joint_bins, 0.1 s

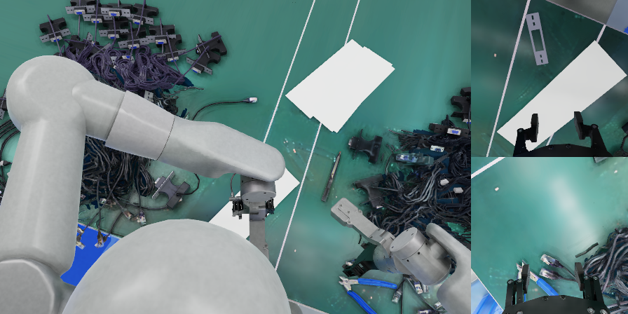R joints 75 74 -110 -119 49 49 18, 290 -245 61, 8 18 -98, 90 -44 -1, 60. L joints -89 18 114 -102 -3 15 -63, 304 11 100, -2 -2 -100, -38 93 -1, 49. Camera 73 -26 1044, 34 12 -93, 32 -95 0

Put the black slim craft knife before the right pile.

124 122 136 132 152 135 109 201 119 131 131 132 123 114 128 194
